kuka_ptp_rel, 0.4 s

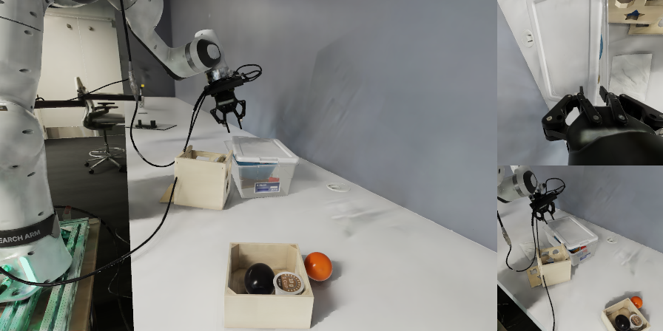R joints 21 12 9 -108 -22 130 -28, 595 279 174, 28 -12 -95, -90 31 -30, 43. Camera 225 -662 366, 40 86 -32, 91 -41 3

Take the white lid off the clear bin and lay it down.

PTP_REL {A1 0.29, A2 1.03, A3 -0.01, A4 -0.17, A5 -1.06, A6 1.24, A7 0.26}
GRIP(42.8)
